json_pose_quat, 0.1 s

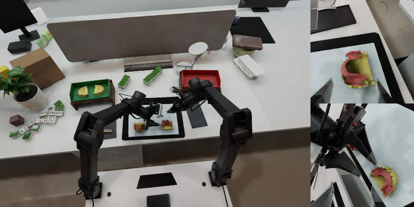R 328 -110 142, -8 79 -61, 47 -51 -72, 50. L 315 -49 70, -18 -77 -61, -97 24 -1, 55. Camera -86 -1 887, 53 -3 -84, -9 -100 -2
{"right": {"position": [0.328, -0.110, 0.142], "rotation": [0.437, -0.866, -0.234, -0.070], "gripper": 0.050}, "left": {"position": [0.315, -0.049, 0.070], "rotation": [0.347, 0.552, -0.706, 0.277], "gripper": 0.055}}

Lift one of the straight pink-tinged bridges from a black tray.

{"right": {"position": [0.325, -0.100, 0.160], "rotation": [0.472, -0.866, -0.165, -0.026], "gripper": 0.040}, "left": {"position": [0.316, -0.018, 0.093], "rotation": [0.332, 0.559, -0.710, 0.270]}}
